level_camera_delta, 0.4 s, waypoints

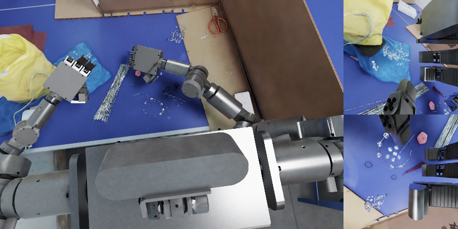R -114 836 371, 8 96 25, 69 12 -71, 36, tips -59 -68 135, -67 -112 134, -42 -127 131, -5 -90 64. L -348 742 276, -16 97 19, 13 -17 98, 22, tips -57 92 119, -57 117 115, -34 140 123, -11 105 32. Camera 910, 0 99 17, 100 0 0

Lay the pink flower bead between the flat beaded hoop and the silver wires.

R605470509501521500502t500500500i500501499m500501499r500500500 L500500500500500500501t500501499i500500500m500500500r500500501
